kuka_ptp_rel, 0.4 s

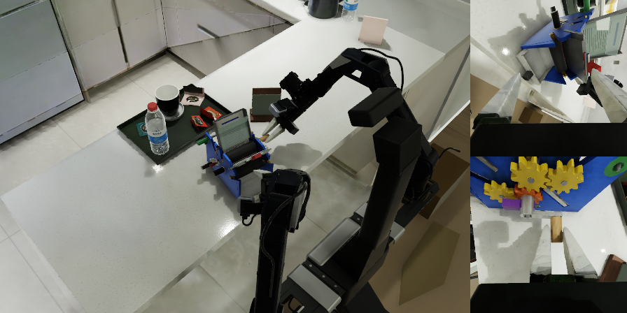R joints 10 133 -74 0 41 -63, 441 -131 74, 26 73 -64, 97 -19 17, 16. L joints -61 106 -24 -46 40 -100, 265 87 146, 84 -22 -50, 41 -35 84, 98. Camera -235 649 1148, 48 -45 -75, -69 -73 0

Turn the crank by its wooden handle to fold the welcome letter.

R: PTP_REL {A1 1.57, A2 -7.30, A3 6.69, A4 -0.52, A5 -0.88, A6 1.73}
R: GRIP(6.0)
L: GRIP(99.0)
